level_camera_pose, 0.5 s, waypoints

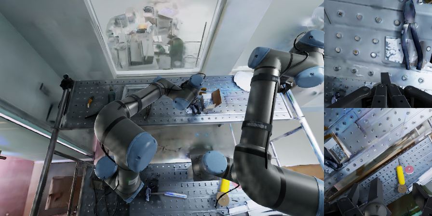R 513 679 447, 0 100 0, 84 0 -54, 81. L 168 956 499, -1 100 5, 98 0 20, 0. Camera 1531, 0 89 46, 100 0 0
R628670362500600500584500446081 L542739375499600505598500520000

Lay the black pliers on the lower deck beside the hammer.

R629670362500600500584500446082 L545742378499600505597500526021
